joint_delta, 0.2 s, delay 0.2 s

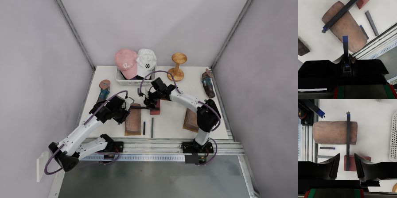R joints 42 101 80 -33 -35 -38, 265 47 145, -3 74 -67, 100 4 0, 49. L joints -37 54 55 -64 1 0, 149 193 164, 36 -29 -89, -60 -80 2, 14. Camera -178 15 964, 51 2 -86, 1 -100 -1

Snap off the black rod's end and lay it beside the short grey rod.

R457438500422524517501 L310563506509333166486
